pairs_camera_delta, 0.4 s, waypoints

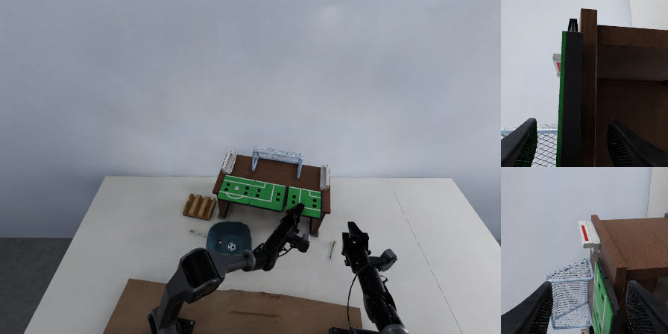R 325 210 783, 2 -66 75, -3 75 66, 53. L 182 164 885, 61 -58 54, -1 67 74, 54. Camera 987, 1 -66 -75

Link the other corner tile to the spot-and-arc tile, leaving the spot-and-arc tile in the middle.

R: position x=-4 y=+0 z=+2 rotation rx=-0.4 ry=-0.8 rz=-1.3 grip=-1 | L: position x=+10 y=+7 z=-10 rotation rx=+1.0 ry=+1.2 rz=+2.2 grip=+1
